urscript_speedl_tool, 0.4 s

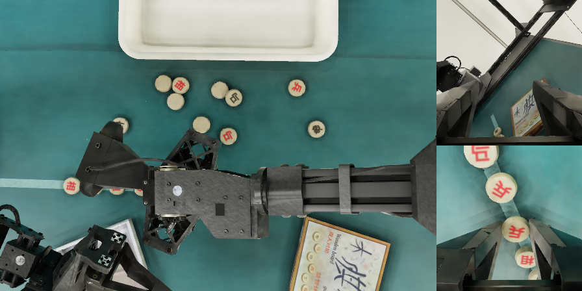R -48 845 -12, 1 100 0, 38 -1 92, 21. L -68 675 -142, 92 -1 -38, -26 71 -65, 45. Camera 863, -1 100 5, 100 1 0

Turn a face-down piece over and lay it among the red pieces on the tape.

speedl(in_tool([0.003, -0.003, 0.014, 0.00, 0.00, 0.00]), a=5) # right
rq_move(111) # right
speedl(in_tool([0.000, 0.000, 0.000, 0.00, 0.00, 0.00]), a=5) # left
rq_move(65) # left
